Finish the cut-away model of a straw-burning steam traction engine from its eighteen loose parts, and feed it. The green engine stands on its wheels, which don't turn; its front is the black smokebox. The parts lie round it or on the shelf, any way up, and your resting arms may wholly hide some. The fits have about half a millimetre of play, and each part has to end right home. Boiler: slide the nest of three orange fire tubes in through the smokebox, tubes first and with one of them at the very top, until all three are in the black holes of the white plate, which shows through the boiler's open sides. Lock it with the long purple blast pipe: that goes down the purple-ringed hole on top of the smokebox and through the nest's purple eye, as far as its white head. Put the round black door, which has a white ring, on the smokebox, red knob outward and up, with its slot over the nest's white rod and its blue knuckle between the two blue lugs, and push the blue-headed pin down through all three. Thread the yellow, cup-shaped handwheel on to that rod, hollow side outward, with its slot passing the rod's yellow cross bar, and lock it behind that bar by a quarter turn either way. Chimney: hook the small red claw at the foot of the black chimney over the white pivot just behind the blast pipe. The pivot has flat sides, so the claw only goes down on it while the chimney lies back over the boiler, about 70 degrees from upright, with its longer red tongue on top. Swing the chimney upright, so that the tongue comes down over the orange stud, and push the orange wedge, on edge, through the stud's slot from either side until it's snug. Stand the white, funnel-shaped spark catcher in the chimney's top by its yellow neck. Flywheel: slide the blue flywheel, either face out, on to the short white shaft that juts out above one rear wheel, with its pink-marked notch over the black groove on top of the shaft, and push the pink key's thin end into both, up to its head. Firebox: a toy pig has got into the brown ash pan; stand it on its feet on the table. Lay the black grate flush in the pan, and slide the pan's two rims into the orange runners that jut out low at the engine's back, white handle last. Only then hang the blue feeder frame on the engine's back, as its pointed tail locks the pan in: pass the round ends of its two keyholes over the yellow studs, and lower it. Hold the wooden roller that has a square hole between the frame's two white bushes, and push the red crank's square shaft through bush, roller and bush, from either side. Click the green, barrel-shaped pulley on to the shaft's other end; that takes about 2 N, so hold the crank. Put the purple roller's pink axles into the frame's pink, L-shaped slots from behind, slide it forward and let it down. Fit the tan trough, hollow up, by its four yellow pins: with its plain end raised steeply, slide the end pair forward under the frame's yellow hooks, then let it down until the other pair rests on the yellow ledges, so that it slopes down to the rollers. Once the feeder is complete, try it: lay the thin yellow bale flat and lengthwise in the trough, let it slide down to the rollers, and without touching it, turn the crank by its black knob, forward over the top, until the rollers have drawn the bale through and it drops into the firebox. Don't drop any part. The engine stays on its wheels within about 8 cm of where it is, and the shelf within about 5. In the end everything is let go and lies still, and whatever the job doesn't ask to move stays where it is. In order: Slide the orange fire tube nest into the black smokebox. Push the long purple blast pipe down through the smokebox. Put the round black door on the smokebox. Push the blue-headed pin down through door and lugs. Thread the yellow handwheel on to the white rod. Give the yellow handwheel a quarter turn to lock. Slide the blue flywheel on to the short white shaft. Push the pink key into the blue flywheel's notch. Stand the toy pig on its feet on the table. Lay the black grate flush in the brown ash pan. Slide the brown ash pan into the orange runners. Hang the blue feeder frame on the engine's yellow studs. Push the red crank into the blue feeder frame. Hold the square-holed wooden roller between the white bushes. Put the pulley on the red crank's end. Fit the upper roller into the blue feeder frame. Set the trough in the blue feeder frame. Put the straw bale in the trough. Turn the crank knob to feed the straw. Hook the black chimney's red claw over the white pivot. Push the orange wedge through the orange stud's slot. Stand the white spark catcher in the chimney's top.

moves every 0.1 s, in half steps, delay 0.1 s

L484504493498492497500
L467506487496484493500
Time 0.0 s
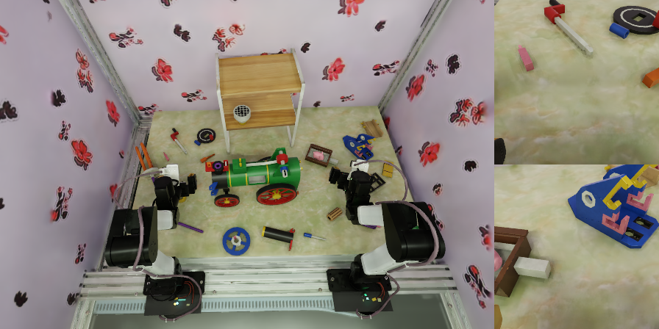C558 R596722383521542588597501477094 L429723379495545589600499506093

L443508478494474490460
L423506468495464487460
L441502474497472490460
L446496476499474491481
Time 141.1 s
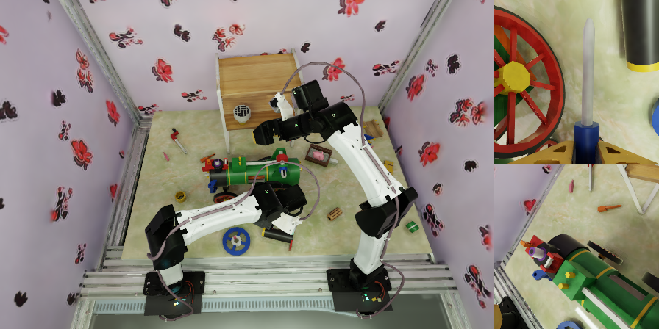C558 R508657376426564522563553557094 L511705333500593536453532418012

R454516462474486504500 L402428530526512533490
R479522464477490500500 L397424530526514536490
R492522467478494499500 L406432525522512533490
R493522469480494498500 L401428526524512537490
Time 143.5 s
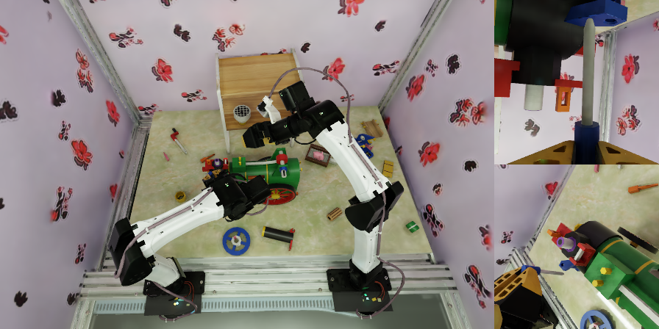C558 R501659371423563509557562554094 L469675352454543577416505446012

L481492507505498516490
L482490508504498514490
L482486506504498514490
L482482506504498511490
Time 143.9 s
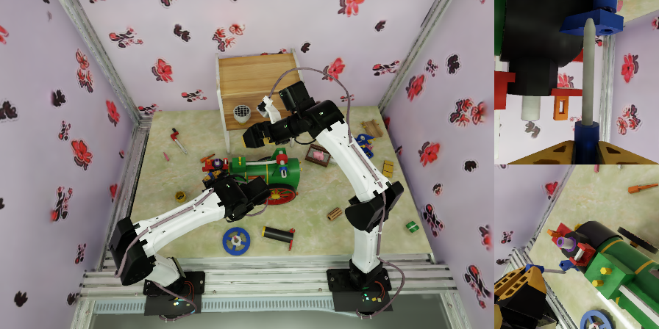C558 R501659371423563509557562554094 L468677353452543577416503446012

L482480506504498511490
L482478506504498511490
L481480504504498511490
L483482503503498510490
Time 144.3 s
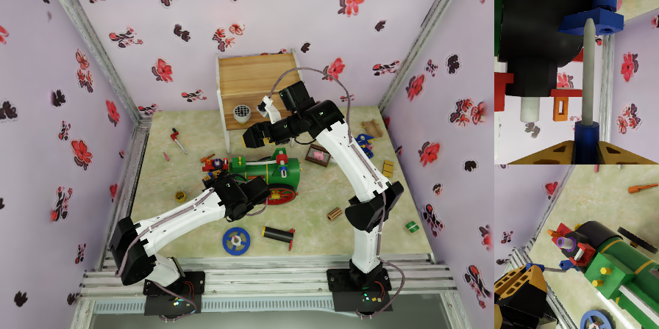C558 R501659371423563509557562554094 L468677353452542577416502446012

L485482502505500509490
L485482502505500509490
L487482501505498509490
L486484499504498507490
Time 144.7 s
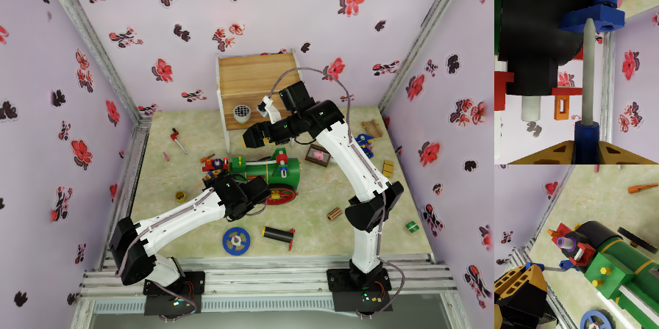C558 R501659371423563509557562554094 L468676354451540578416501447012

L487488498
L501500495
L508504493496502493490
L508506493496502493490
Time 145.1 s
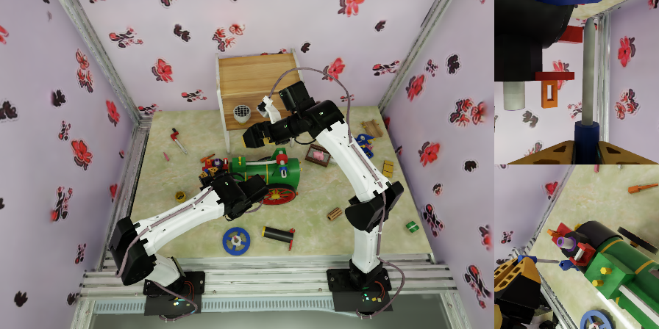C558 R501659371423563509557562554094 L465674354448536578417498445012

L506506494496502493490
L507506496498502492490
L507506496498502492490
L506508499497500495490
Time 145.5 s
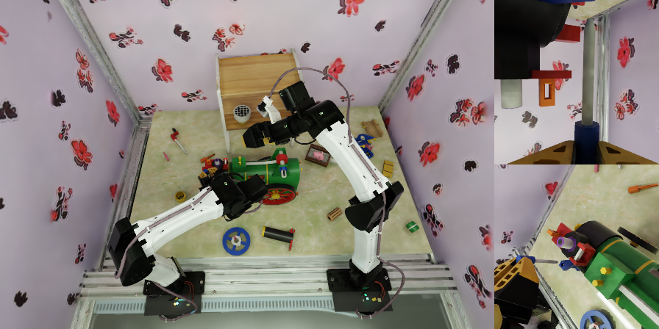C558 R501659371423563509557562554094 L465674354449537577416499445012

L506508499
L504506500
L505504501
L504502502
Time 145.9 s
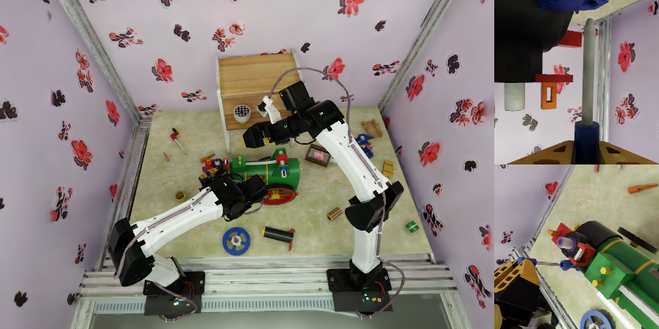C558 R501659371423563509557562554094 L465674353449539577416500445012

hold
hold
hold
hold
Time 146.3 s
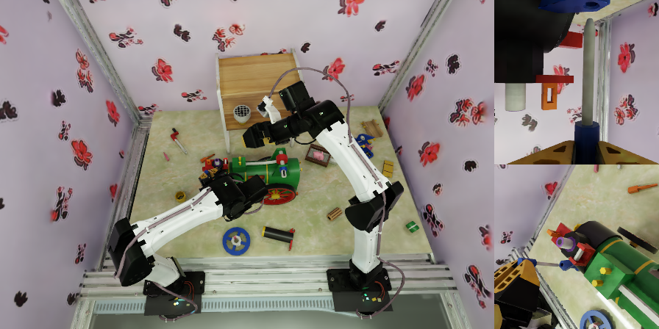C558 R501659371423563509557562554094 L465675353449539577416500445012

hold
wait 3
L497504499500502500490
L496508500502504499490
L496508500
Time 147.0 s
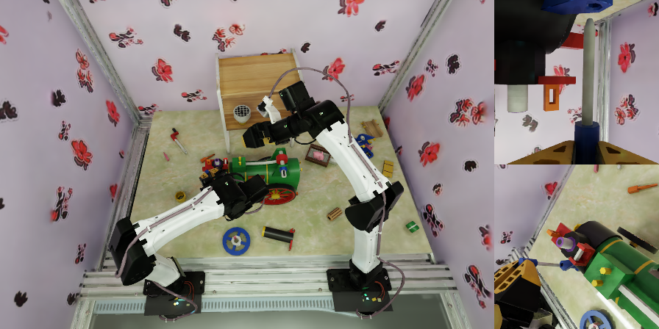C558 R501659371423563509557562554094 L466675354449539577416499445012

L496508500
L496500500
L496498500
L495500499
